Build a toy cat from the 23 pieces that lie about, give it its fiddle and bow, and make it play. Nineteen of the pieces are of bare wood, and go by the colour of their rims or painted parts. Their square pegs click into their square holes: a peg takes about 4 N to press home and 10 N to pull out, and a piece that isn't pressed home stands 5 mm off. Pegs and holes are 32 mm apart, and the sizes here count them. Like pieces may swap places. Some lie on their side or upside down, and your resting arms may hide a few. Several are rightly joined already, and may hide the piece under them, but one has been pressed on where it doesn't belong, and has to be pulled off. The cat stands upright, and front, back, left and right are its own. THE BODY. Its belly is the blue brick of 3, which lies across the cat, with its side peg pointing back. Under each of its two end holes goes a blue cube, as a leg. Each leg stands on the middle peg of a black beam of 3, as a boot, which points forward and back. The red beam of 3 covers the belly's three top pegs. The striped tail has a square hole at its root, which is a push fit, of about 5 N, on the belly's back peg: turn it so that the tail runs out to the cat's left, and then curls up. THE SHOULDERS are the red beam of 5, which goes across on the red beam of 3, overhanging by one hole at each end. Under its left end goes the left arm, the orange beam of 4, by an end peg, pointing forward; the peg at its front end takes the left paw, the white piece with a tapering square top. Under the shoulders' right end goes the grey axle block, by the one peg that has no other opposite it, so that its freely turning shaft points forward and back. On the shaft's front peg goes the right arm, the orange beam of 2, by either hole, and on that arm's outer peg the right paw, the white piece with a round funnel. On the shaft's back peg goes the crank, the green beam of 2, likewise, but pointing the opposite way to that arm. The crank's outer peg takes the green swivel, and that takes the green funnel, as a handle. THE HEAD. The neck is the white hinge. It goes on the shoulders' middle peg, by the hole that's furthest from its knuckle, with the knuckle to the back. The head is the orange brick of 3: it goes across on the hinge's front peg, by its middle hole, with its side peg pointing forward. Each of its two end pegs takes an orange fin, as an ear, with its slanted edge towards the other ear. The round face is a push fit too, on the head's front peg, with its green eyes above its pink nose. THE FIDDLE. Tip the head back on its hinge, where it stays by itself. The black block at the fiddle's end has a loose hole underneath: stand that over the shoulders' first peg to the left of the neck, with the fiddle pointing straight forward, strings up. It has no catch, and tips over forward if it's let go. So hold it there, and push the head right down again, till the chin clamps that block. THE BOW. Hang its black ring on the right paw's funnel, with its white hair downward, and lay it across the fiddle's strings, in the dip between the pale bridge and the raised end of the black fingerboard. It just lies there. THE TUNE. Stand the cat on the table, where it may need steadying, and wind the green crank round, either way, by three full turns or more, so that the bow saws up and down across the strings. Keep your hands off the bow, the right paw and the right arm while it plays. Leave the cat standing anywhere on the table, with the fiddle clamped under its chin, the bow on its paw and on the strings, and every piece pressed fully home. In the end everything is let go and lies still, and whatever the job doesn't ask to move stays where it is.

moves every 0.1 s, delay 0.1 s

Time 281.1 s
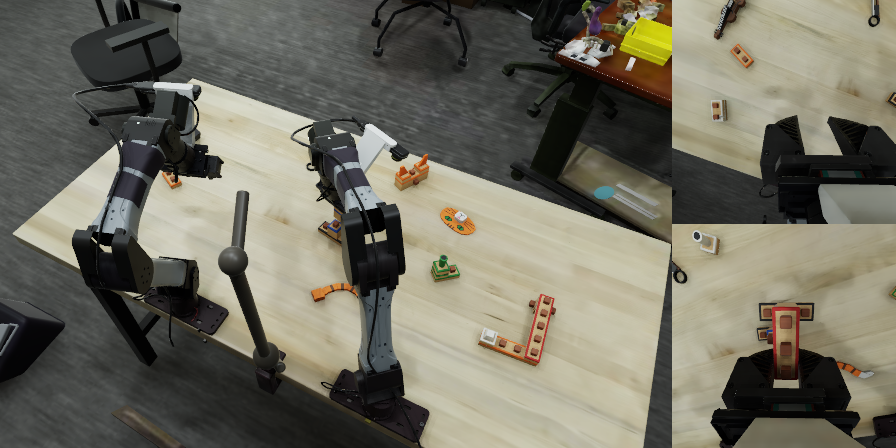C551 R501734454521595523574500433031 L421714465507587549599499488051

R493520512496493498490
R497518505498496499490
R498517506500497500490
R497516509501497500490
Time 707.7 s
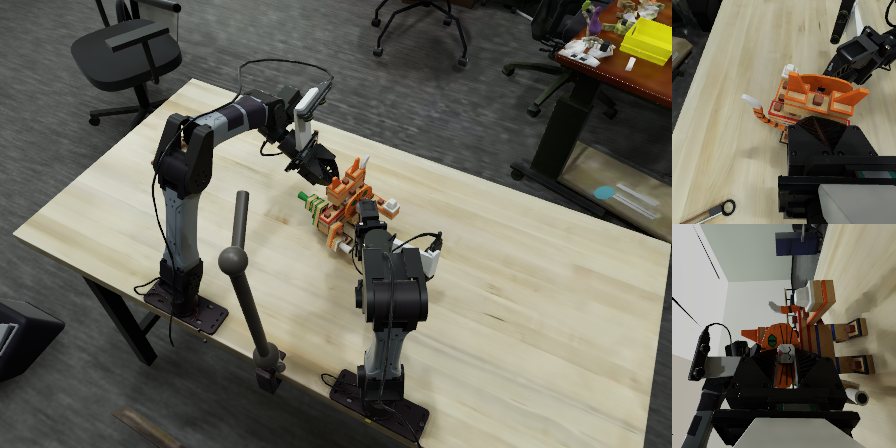C551 R513729451492511599502599489025 L502723463576555465459498409000

R504483502507502500490
R503485501506502500490
R502488500505501500490
R501490500504501500490
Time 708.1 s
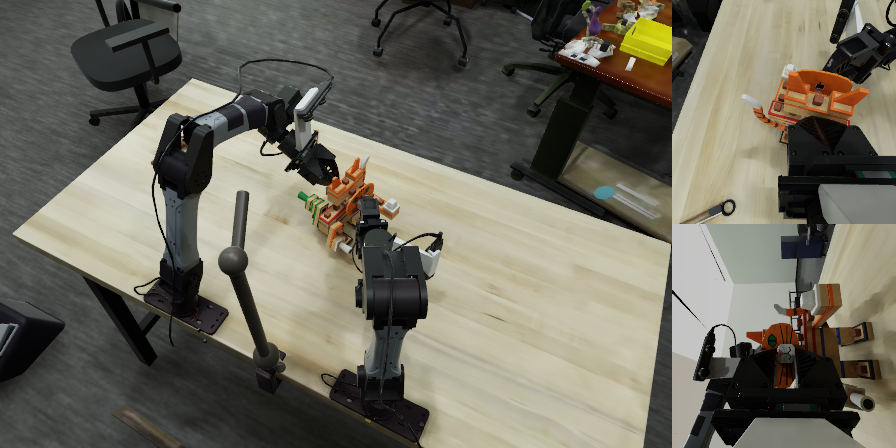C551 R514727451494508600502600492025 L502723463576555465459498409000

R501492500503500500490
R501493500
R500493500
R500493500
R500493500
R500493500
R500493500
R500494500
R500494499
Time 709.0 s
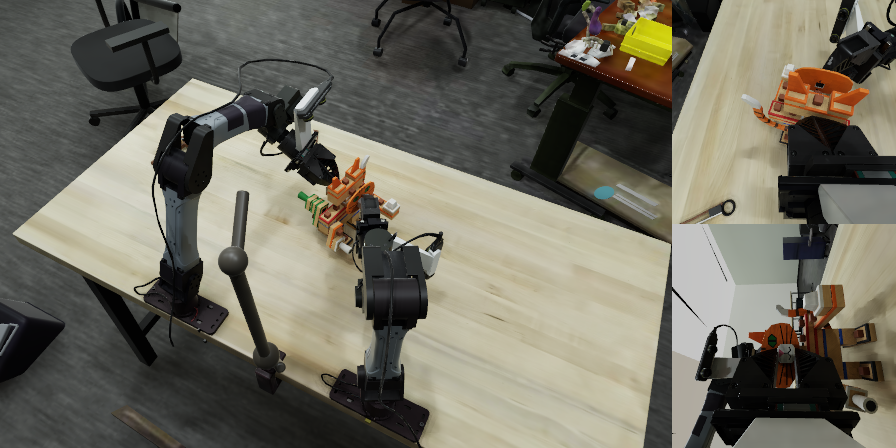C551 R514726451495507600502600493025 L502723463576555465459498409000

R500495499
R500496499
R500496499
R500496499
R500496499
R500496499
R500496501
R499496503
R498496505
R498497506502499500490
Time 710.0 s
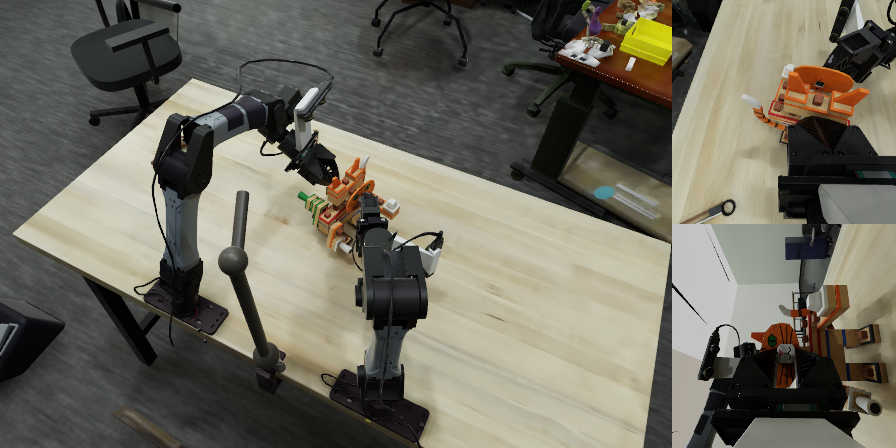C551 R514725452495505600501600495025 L502723463576555465459498409000

R497500506
R497503506
R496502505500498500490
R495500505
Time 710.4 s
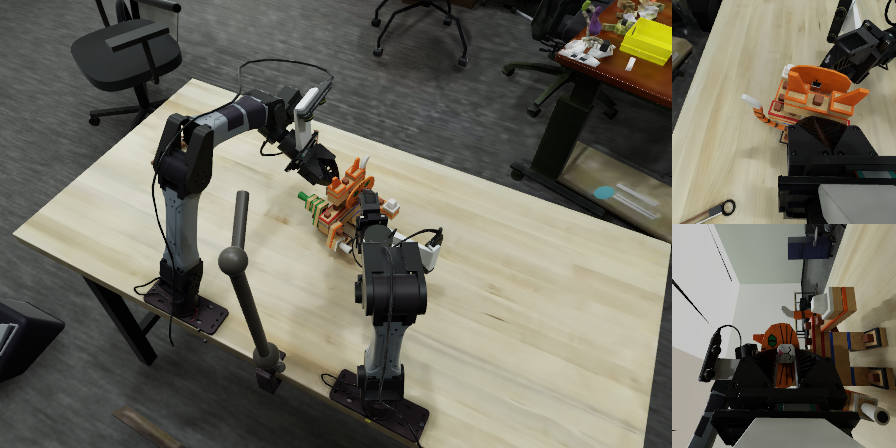C551 R514724454494504600501600496025 L502723463576555465459498409000

R496501504
R497502502
R497504501
R497505500
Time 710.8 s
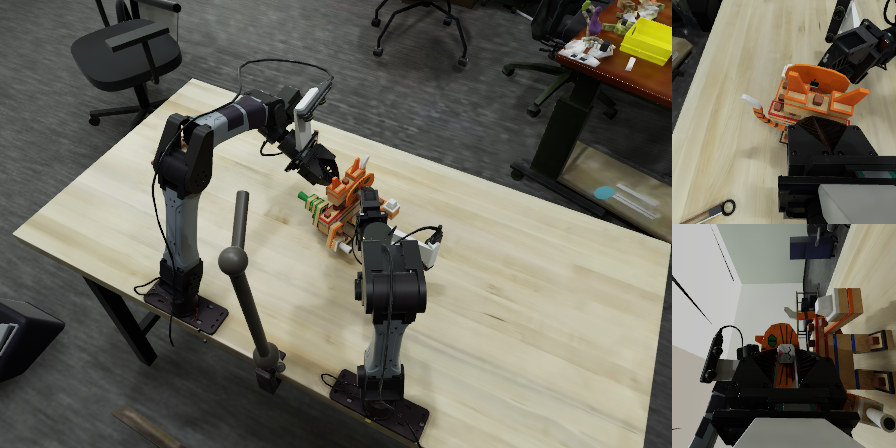C551 R514723455494503600501600497025 L502723463576555465459498409000

R497505500
R497505500
R497505500
R497504500
R497504500
R497502500
R497502500
R497502500
R497502500
R497502500
R497502500
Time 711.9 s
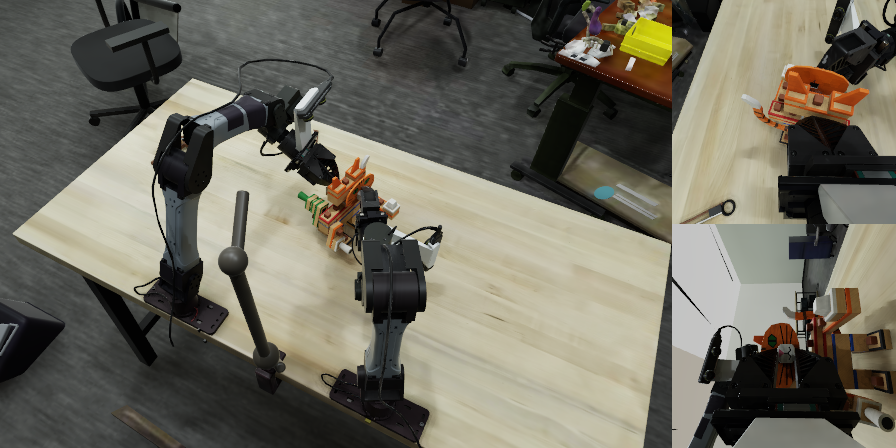C551 R514724455494504600501600496025 L502723463576555465459498409000

R498502500
hold
hold
hold
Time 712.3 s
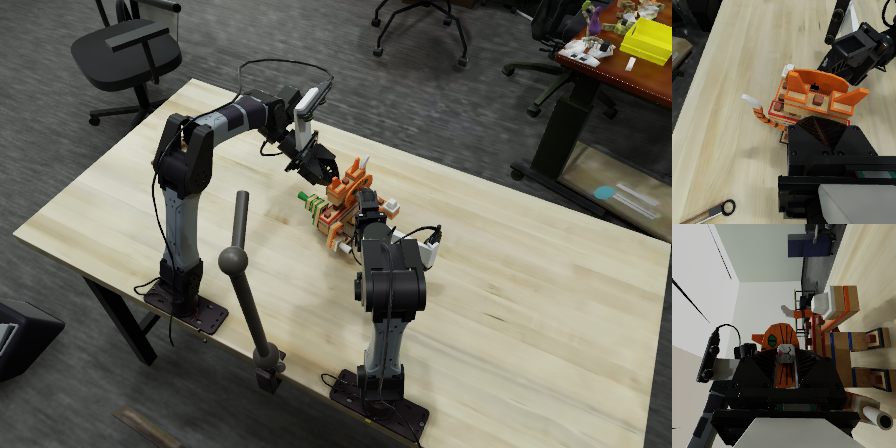C551 R513725455493504600502600496025 L502723463576555465459498409000

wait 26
R499501499
R499501499499499501490
R499502499
R499502499
hold
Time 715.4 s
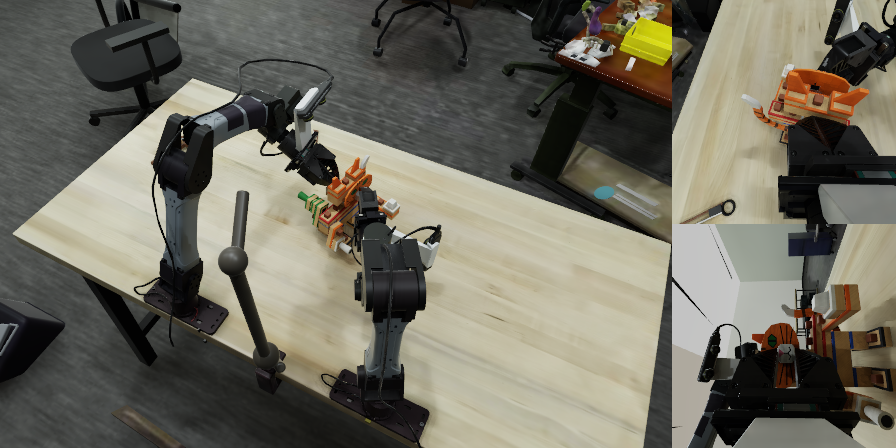C551 R513724455493504600501600496025 L502723463576555465459498409000

hold
hold
hold
hold
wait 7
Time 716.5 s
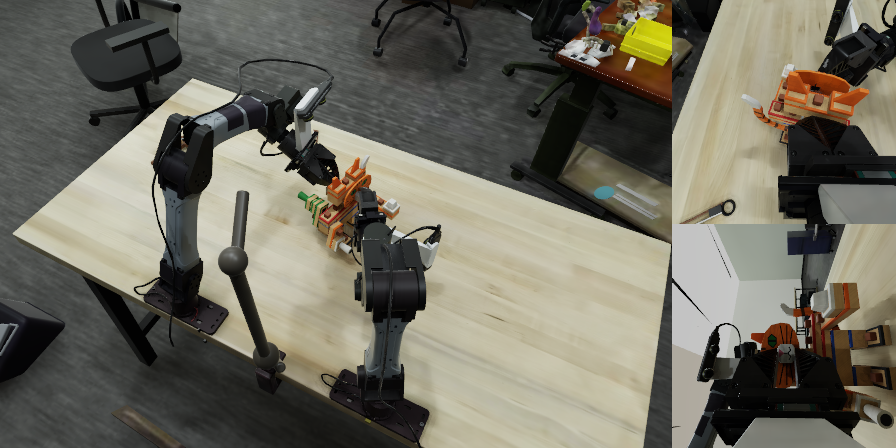C551 R513725455492505600501600495025 L502723463576555465459498409000

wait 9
R497498500
R494498499500499500490
R494499499500498500490
R492500499
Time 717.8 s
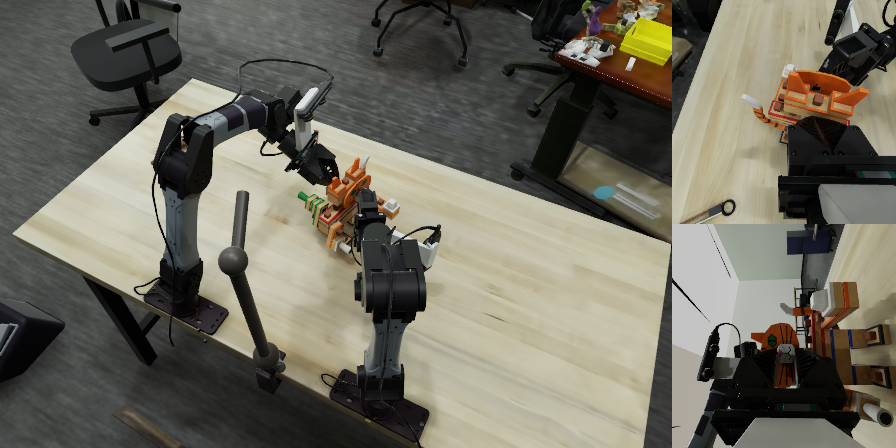C551 R512725455492505600501600495025 L502723463576555465459498409000

R493501500
R494502500
R496501500
R498501500
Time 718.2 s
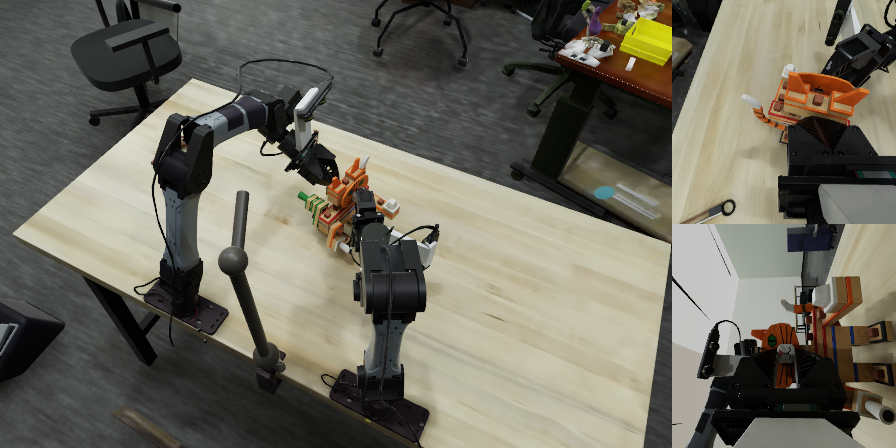C551 R511724455490505599501600495025 L502723463576555465459498409000

R498501500
R498501500
R498501500
R498501500
R498501500
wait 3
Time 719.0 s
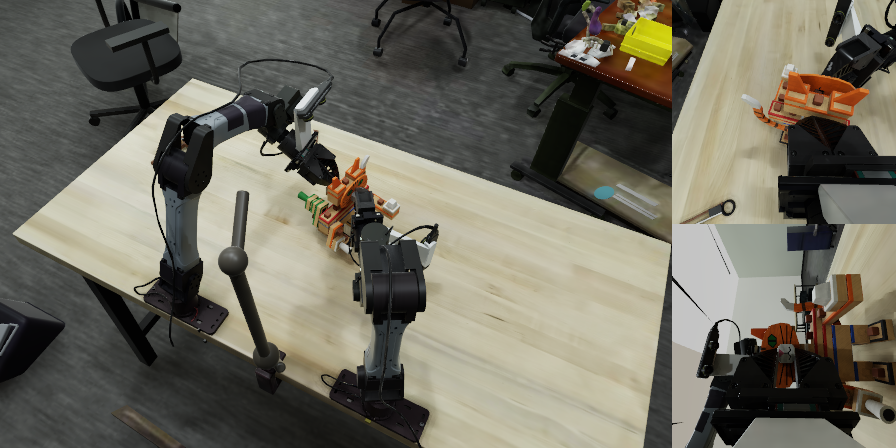C551 R511724455490505599501600495025 L502723463576555465459498409000

R499502501
R498502501
R497502501
R497502501500499500490
R498502501
R498502501
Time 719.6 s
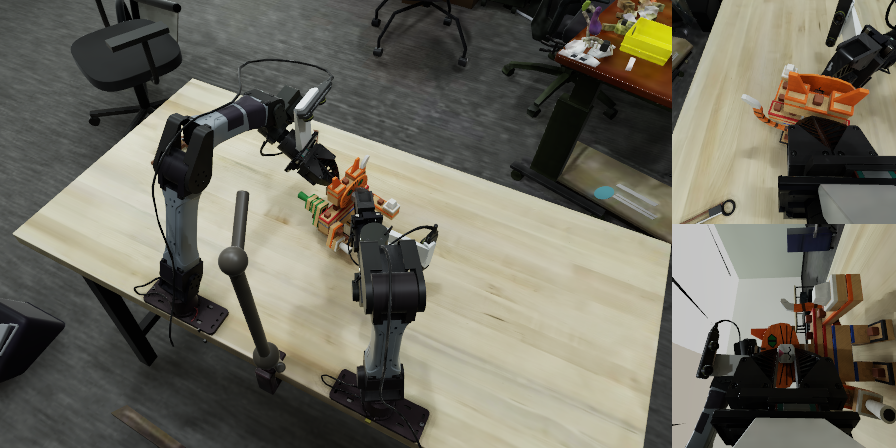C551 R511725455491505599501600495025 L502723463576555465459498409000

R498502501
R498502501
R497502501
R498502501
R498502501
R498502501
R498501501
R498501501
R498501500
R498501500
R498501500
R498501500
R498501500
R498501500
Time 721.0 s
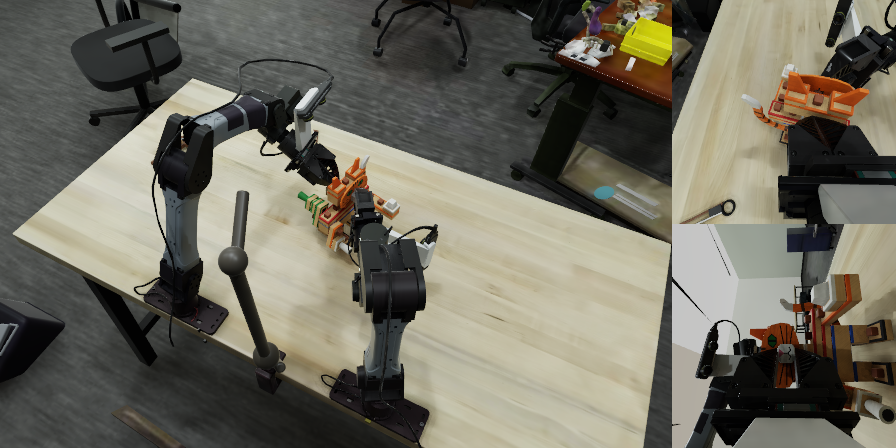C551 R511725455491505599501600495025 L502723463576555465459498409000

R498500500
R498500500
R498500500
R498500500
R498500500
R498500500
R498500500
R498500500
R498500500
R502501501500500499490
R505502502499502499490
R507504502499503499490
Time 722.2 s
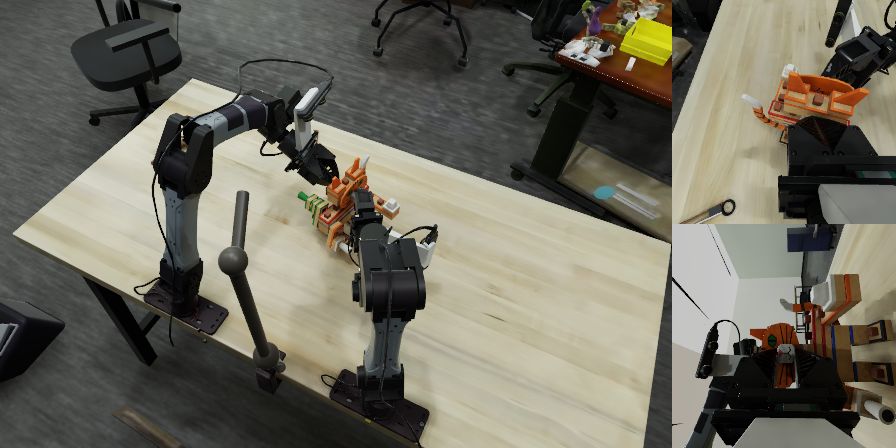C551 R511725455490505599501600495025 L501723463576555465459498409000

R509505503498504499490
R510506503498504499490
R512506503498505499490
R513507503497505499490
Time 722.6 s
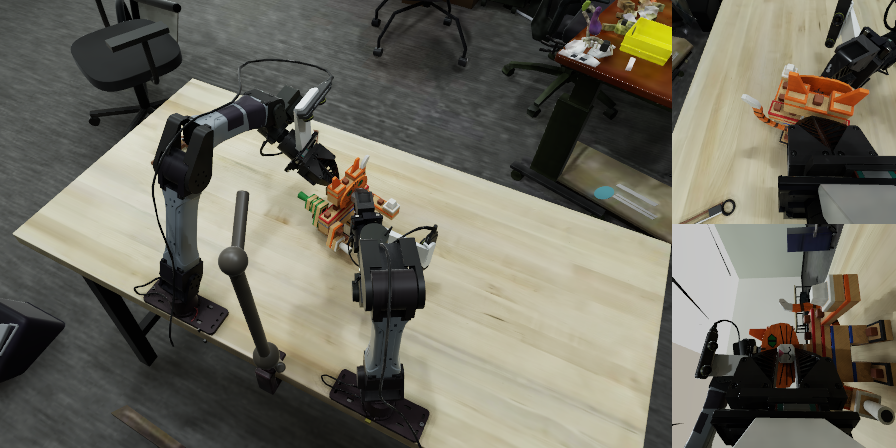C551 R511725455490505599501600496025 L501723463576555465459498409000

R512508503497505499490
R510507503497504499490
R509507503497504499490
R501502502499500499490
R493497502500497500490
R495498502
R497498502
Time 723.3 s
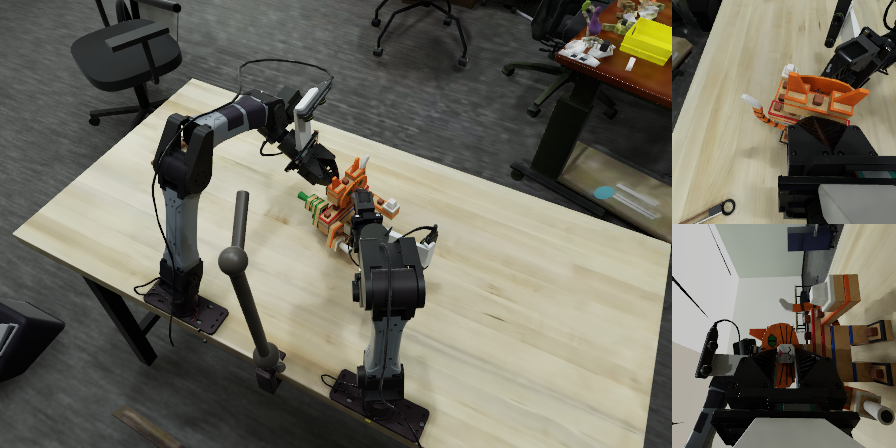C551 R510725455490504599501600496025 L501723463576555465459498409000

R497498502
R497498502
R497498502
R497498502
R497498502
R497498502
R497498501
R498498501
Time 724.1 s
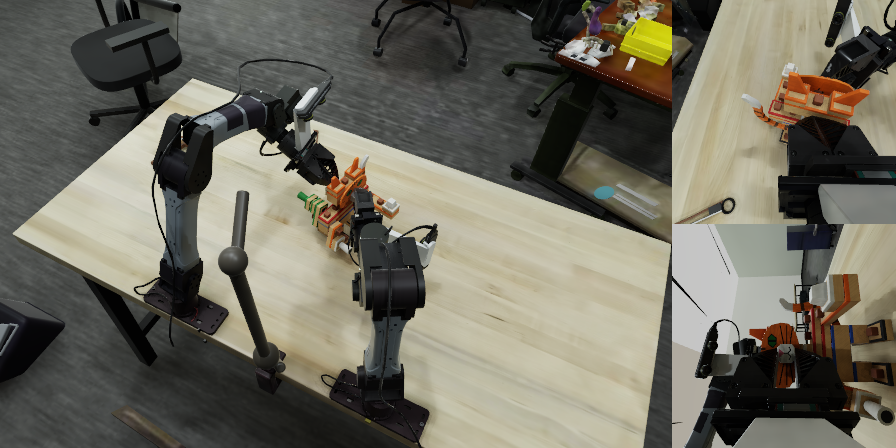C551 R510725455490505599501600495025 L501723463576555465460498408000

R498498500 L502499499
R498498500 L502499499
R499498500 L502499499
R499498500 L502499499
R498498500 L502499499
R498498500 L502499499
R498498500 L502499499
R499498500 L502499499
R498498500 L502499499
R499498500 L502499499
R499498500
R499498500 L502499499
R498498500
R498498500
R499498500
R504498501501501500490
R509498501501502500490
R514498501501503500490
R519498502501505500490
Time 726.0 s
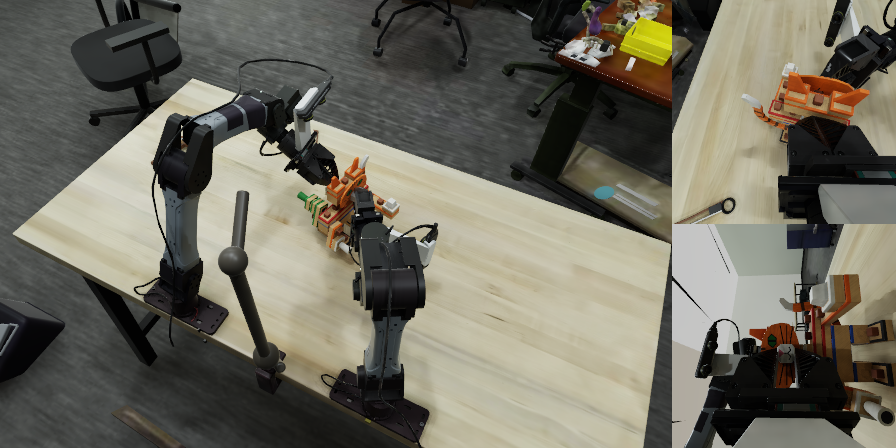C551 R510725455488505599501600495025 L501723463576555465460498409000

R517499501500505499490
R514500501500506499490
R512500501500506499490 L498499501
R511500500500506499490 L498500501
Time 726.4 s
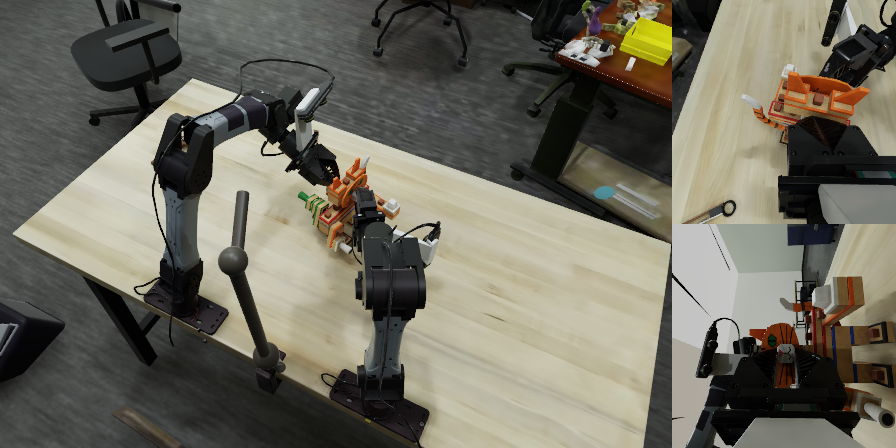C551 R511725455487504599501600496025 L502723463576555465459499409000

R511500500500506499490 L499500501
R510500500500505498490 L499500502
R511500500500505498490 L499500501
R511500500500505498490 L499500501
R511500500500505498490 L498500501
R511501500500506498490 L498499501
R512500500500506498490 L498500502
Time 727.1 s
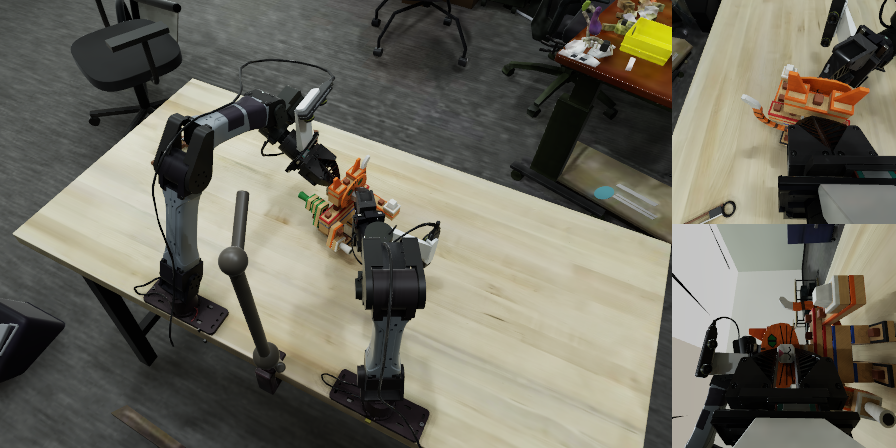C551 R511725455486504599501600496025 L502723462576555465459498409000

R512500500500506498490 L498500502
R512501500500506498490 L498500502
R512500500500506498490 L498500502
R512500500500506498490 L498500502
R512501500500506498490 L498500502
R512500500500506498490 L498500502
R512501500500506498490 L498500502
R512501500500506498490 L499499502
R512500500500506498490 L499499502
R512501500500506498490 L499500502
R512500500500506498490 L499500502
R512501500500506498490 L499499502
R512501500500506498490 L499500502
R512500500500506498490 L499500502
R512501500500506498490 L499500502
R512500500500506498490 L499500502
R512500500500506498490 L499500502
R512500500500506498490 L499500502
R512501500500506498490 L499500502
R512501500500506498490
R503499500501504499490 L502497496498501498500
R493497501502502500490 L505495492497503497500
R483495501503499501490 L507492487495504496500
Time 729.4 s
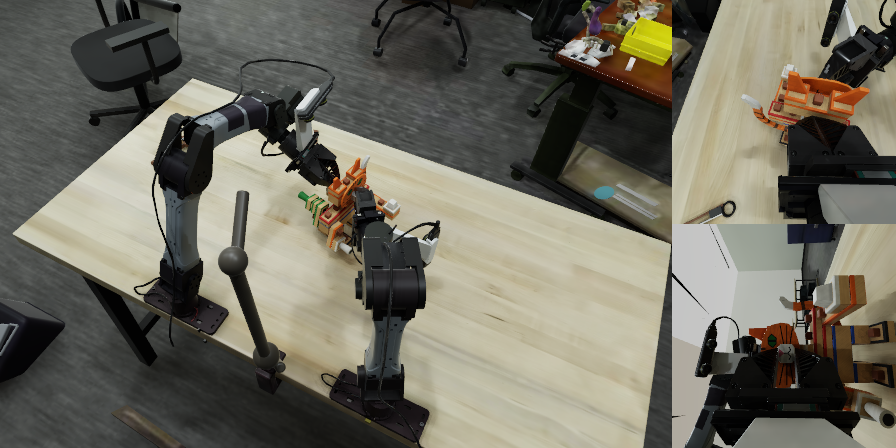C551 R510725456486504599501600496025 L502723462576555465459498409000

R475493501504496501490 L510490483494505494500
R468491499505491501490 L513486477493506492500
R462489498505486501490 L517483472492508491500
R457487496506483501490 L519481467490509489500
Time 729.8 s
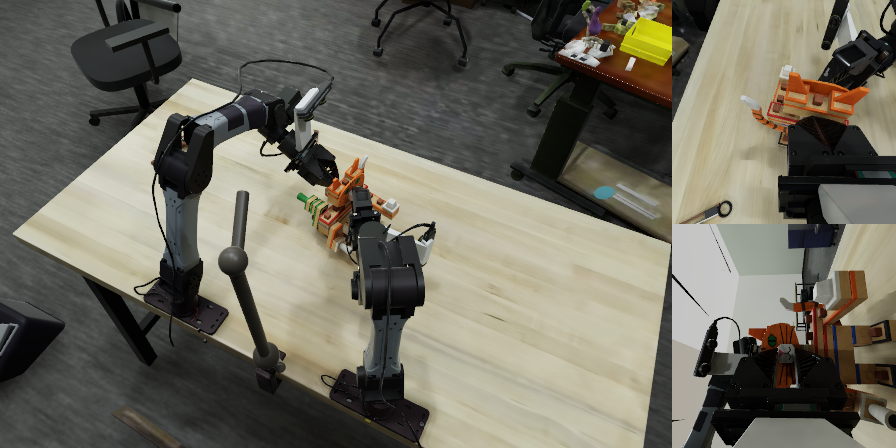C551 R509725456489504599501600496025 L501722462575555463459495409000

R452486495506480501490 L521478464489510488500
R453486494506477500490 L521478464490510488500
R453487494506474500490 L521478465490510488500
R453487494506474500490 L521478465490510488500
